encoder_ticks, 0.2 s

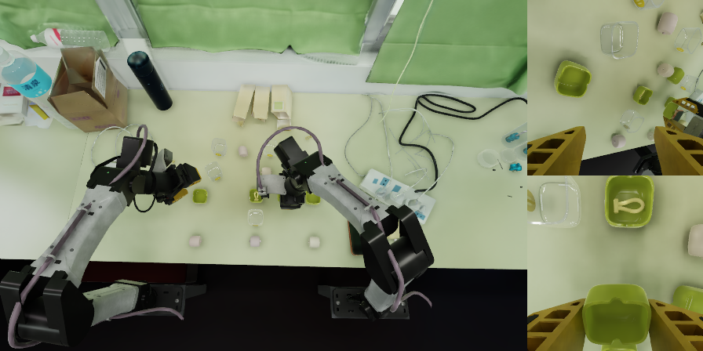R joints 33 110 76 -49 -12 -59, 297 -76 60, -2 24 -97, 100 4 -1, 43. L joints -7 85 60 -46 30 -42, 301 187 135, 21 -52 -83, 44 -71 55, 54. Camera 70 -26 903, 32 1 -95, 1 -100 -1
2418,3298,2913,1487,1911,1382,43,1964,3017,2725,1524,2386,1566,54

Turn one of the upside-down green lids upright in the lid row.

2461,3370,2996,1418,2029,1439,30,1969,3059,2770,1451,2260,1501,49
